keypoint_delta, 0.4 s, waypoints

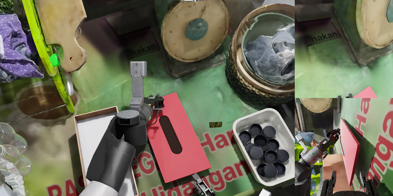R 142 1043 174, -51 26 82, 14 97 -22, 51. L 22 1080 453, 24 74 62, 97 -23 -10, 16. Camera 1101, 0 92 39, 100 0 0

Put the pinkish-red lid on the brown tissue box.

R491510511501505499499496501 L498505498495501499504499497
